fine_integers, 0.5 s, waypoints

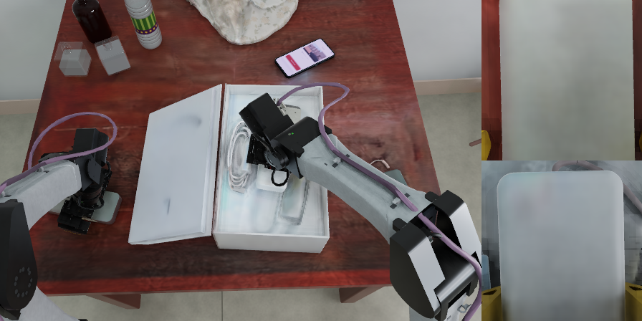R 397 -49 107, 44 6 -90, -12 -98 -12, 62. L 314 387 21, 7 43 -90, 98 -18 -1, 94. Camera 13 -15 846, 45 5 -89, 2 -100 -4
39709,-4863,10674,-29643,2236,-6777,6247,31431,38701,2073,-21569,-18035,-4834,9375

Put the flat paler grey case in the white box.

39909,-4915,10322,-29479,2240,-6569,7759,31451,38814,1955,-21561,-17989,-4934,2876
